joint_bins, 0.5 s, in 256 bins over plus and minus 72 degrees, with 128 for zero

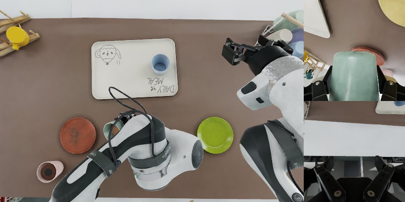R joints 28 -6 -15 -120 -19 162 -156, 674 -252 357, 74 8 -67, -9 100 2, 87. L joints -33 19 -25 -105 41 88 10, 434 117 131, 18 68 -71, -94 -10 -33, 68. Camera 443 -1 862, 12 -1 -99, 0 -100 1

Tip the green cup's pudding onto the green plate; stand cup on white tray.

128 128 128 128 128 128 128 254 119 133 125 132 139 135 123 81
